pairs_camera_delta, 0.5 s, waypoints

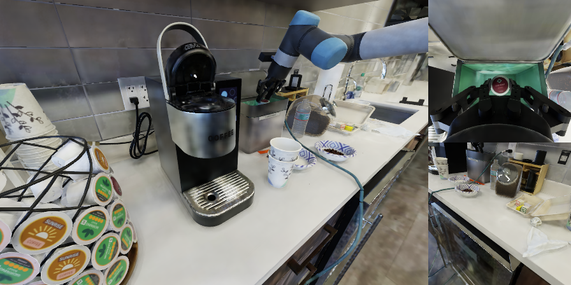R 213 -191 727, -23 63 74, 85 -25 47, 43. Camera 397, 0 -88 -47

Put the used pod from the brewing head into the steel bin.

position x=-8 y=+49 z=+39 rotation rx=-4.8 ry=+1.5 rz=-2.8 grip=-17
